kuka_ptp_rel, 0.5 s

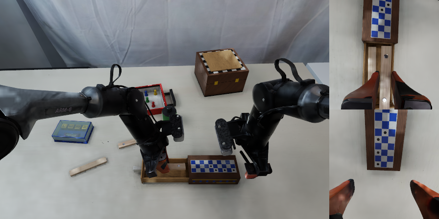R joints 15 83 -43 1 56 -75, 214 -238 88, 0 0 -100, 100 -2 0, 91. L joints -36 113 -71 -32 52 65, 214 -30 62, -19 -34 -92, -98 3 19, 18. Camera -75 -37 592, 68 0 -73, -3 -100 -3

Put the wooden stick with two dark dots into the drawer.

R: GRIP(91.6)
L: PTP_REL {A1 -0.12, A2 1.82, A3 0.67, A4 -2.04, A5 -2.44, A6 2.31}
L: GRIP(0.0)
